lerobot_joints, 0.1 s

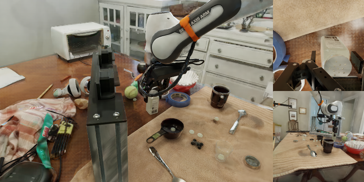R joints -10 39 2 -93 -3 132 24, 685 -93 65, 0 0 -100, 50 87 0, 66. Camera 390 516 500, 45 -73 -51, -84 -54 2
{"j1.pos": -9.6, "j2.pos": 39.0, "j3.pos": 2.2, "j4.pos": -93.1, "j5.pos": -3.0, "j6.pos": 131.8, "j7.pos": 23.7, "grip.pos": 74}

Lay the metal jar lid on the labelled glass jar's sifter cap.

{"j1.pos": -10.0, "j2.pos": 33.0, "j3.pos": 2.6, "j4.pos": -93.6, "j5.pos": -2.4, "j6.pos": 125.9, "j7.pos": 23.1, "grip.pos": 74}
